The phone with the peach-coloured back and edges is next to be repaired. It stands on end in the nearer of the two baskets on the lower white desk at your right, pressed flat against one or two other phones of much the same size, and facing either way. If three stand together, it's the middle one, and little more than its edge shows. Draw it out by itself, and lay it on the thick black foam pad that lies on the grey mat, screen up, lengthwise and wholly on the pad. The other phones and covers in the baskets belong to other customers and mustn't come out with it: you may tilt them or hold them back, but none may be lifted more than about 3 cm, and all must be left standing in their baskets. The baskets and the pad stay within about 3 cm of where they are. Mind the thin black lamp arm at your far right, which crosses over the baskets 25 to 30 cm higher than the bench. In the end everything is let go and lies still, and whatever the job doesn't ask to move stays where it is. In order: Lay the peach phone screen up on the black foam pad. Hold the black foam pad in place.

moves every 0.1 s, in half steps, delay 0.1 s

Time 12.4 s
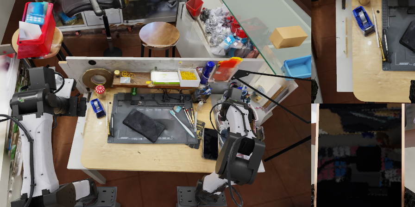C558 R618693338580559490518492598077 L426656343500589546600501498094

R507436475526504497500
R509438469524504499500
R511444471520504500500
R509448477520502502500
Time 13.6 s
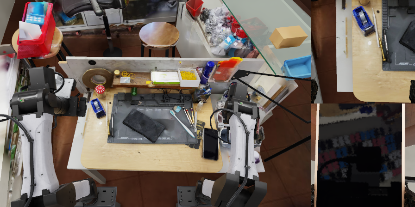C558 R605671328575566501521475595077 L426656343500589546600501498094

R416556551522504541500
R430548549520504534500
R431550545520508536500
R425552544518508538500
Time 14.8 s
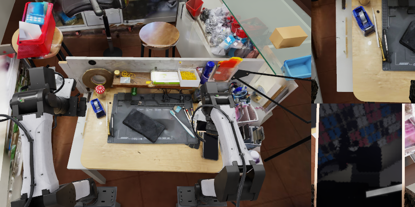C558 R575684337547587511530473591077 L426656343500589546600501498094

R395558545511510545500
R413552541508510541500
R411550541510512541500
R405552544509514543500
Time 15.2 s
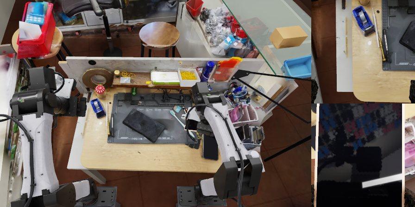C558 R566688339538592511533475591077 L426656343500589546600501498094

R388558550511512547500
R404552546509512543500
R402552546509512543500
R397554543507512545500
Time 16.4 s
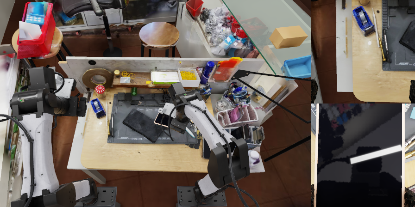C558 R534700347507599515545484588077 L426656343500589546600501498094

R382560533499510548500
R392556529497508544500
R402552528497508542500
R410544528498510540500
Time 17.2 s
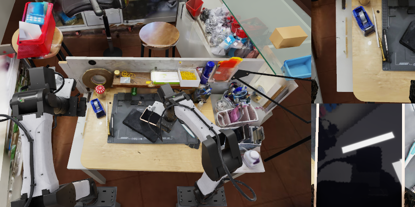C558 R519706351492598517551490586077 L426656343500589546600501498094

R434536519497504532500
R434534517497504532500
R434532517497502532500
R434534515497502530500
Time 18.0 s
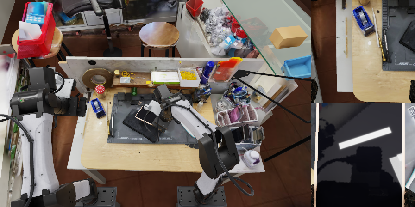C558 R513708353486597518553492584077 L426656343500589546600501498094

R455528509495502526500
R455528509495500526500
R455528509493500525500
R455526509495500524500
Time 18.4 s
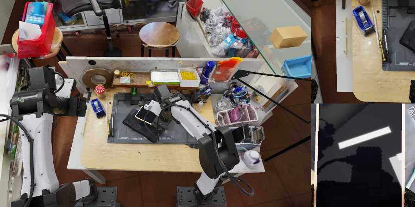C558 R513709353486597518553492584077 L426656343500589546600501498094

R455526509495500524500
R457526511495500524500
R457526511495500524500
R457526509495500524500
R457526511495500524500
R457526511495500524500
R457526511495500524500
R457526511495500524500
R457526509495500524500
R459522510495500524500
R465512508498500520500
R467502510500500520500
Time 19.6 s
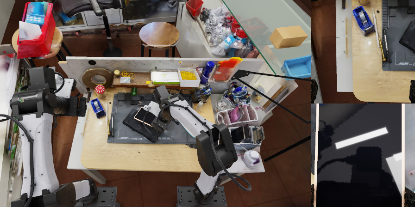C558 R512712353484598515554496584077 L426656343500589546600501498094

R469500511502500518500
R469500511502500518500
R471502509500500518500
R471502509500500518500
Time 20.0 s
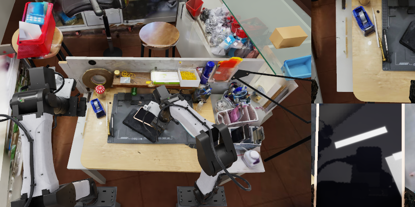C558 R511712353483597515554496584077 L426656343500589546600501498094

R471502509500500518500
R471502509500500516500
R457520503502498520500
R444538498501498526500
R434552493501498528500
R428552494501498532500
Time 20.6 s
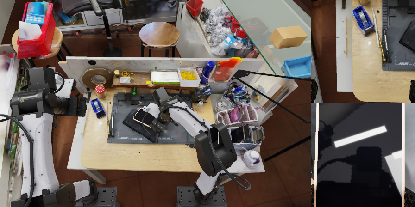C558 R509717351481597515554498584077 L426656343500589546600501498094

R437532507503498528500
R446524514505500525500
R458526516504500521500
R467534508502498516500
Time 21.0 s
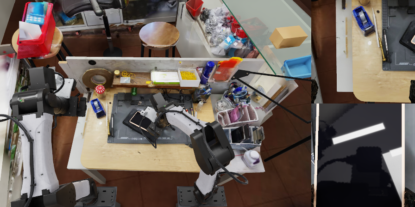C558 R505721351477596516554499584077 L426656343500589546600501498094

R475536503501498512500
R480534500499498508500
R484534498497498506500
R488536497497500506500
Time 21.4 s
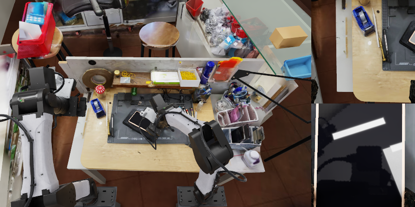C558 R504723352475595517554499584077 L426656343500589546600501498094

R490538495496500504500
R493540493
R495540493
R495536493496500502500
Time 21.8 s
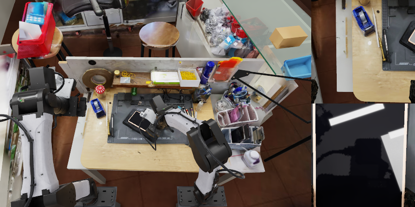C558 R504727352476596517554499584077 L426656343500589546600501498094

R493528493
R493526493
R493526493
R493524493
R493524493
R493524493
R493524493
R493524493
R493524493
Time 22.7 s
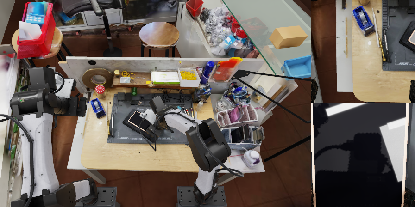C558 R504728352476596517554499584077 L426656343500589546600501498094

R495520493
R495520493
R495518493
R495518493
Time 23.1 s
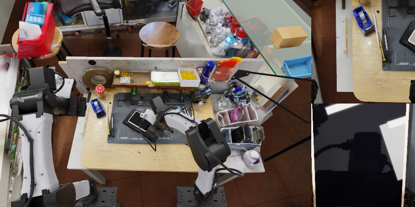C558 R504728352476596517554499584077 L426656343500589546600501498094

R496510496
R500504498498500500500
R500504498498500500518
R500504498498500500518
R500504498498500500512
R502506496
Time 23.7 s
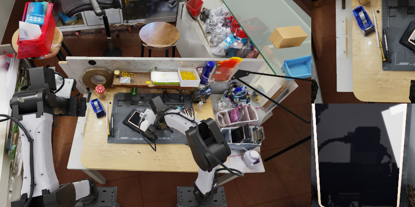C558 R504728352476595518554498584093 L426656343500589546600501498094

R500506496
R500506496
R498480500504500504500
R495452506511500509500
R493426509519500514500
R491402513526500517500
R498382502524500517500
R507376487521500512500
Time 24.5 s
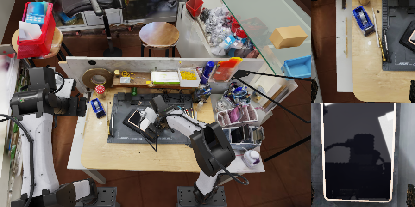C558 R503718353471592526555494584094 L426656343500589546600501498094

R520376462511500507500
R532374445504500504500
R535372437
R537366438
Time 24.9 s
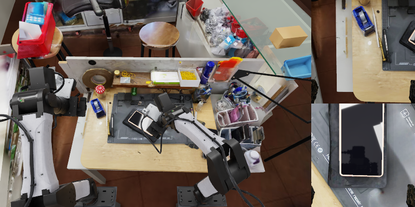C558 R507702347469590529555492583094 L426656343500589546600501498094

R527400455
R519438470
R512470481
R507478491
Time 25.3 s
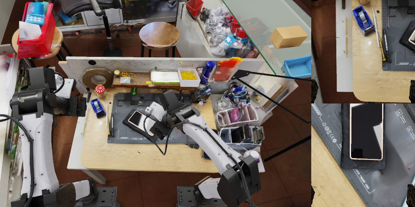C558 R509693342469591528555492583094 L426656343500589546600501498094

R502474498
R502472502506500505500
R502472502508500505500
R500472504508500505500
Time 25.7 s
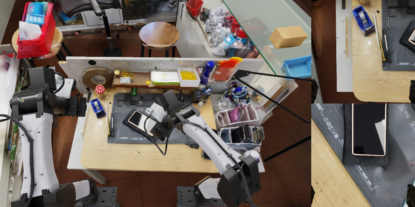C558 R510693341470591528555493583094 L426656343500589546600501498094

R500472504508500505500
R500472504508500505500
R500472504508500505500
R500472504508500505500
R500472504508500505500
R500474504506500505500
R500480502504498504500
R500490500
hold
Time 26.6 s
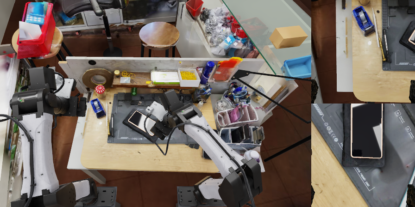C558 R510690342468590530555491583094 L426656343500589546600501498094

hold
hold
hold
hold
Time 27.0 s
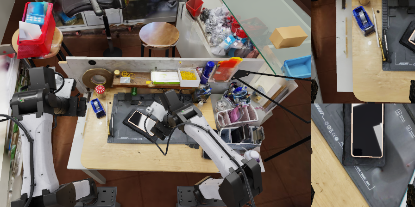C558 R510690341468590530554491583094 L426656343500589546600501498094

hold
hold
hold
hold
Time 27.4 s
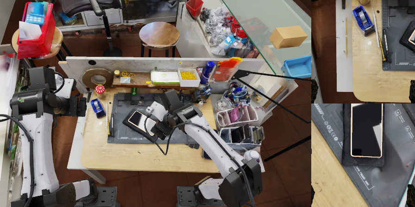C558 R510690342468590530554491584094 L426656343500589546600501498094

hold
hold
hold
hold
hold
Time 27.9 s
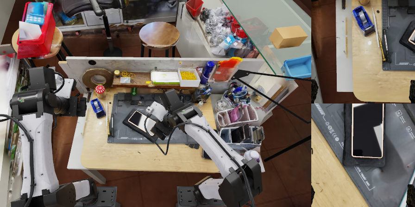C558 R510690341468590530554492584094 L426656343500589546600501498094

done
